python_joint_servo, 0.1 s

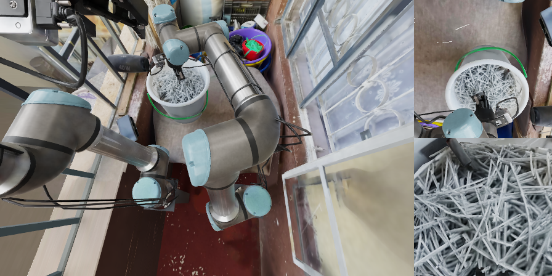R joints 113 -69 72 -93 -90 85, 538 145 277, 0 0 -100, 88 48 0, 14. L joints 1 -106 32 -15 -62 -90, 258 142 714, 47 2 -88, -1 100 2, 88. Camera -21 -46 907, 38 5 -93, 7 -100 -3
right.servo_j([1.975, -1.207, 1.265, -1.628, -1.568, 1.477])
right.gripper.move(0.014)
left.servo_j([0.010, -1.849, 0.564, -0.270, -1.084, -1.566])
left.gripper.move(0.088)

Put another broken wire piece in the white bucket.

right.servo_j([1.936, -1.438, 1.435, -1.568, -1.568, 1.458])
